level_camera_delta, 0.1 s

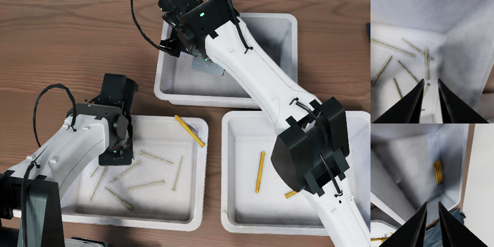R 8 725 461, 19 89 42, 29 -46 84, 20. L -226 810 285, -18 97 18, -2 -18 98, 25. Camera 873, -9 92 38, 100 10 0

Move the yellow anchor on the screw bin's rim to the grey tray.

R485472466497512512505 L500500500500500500500
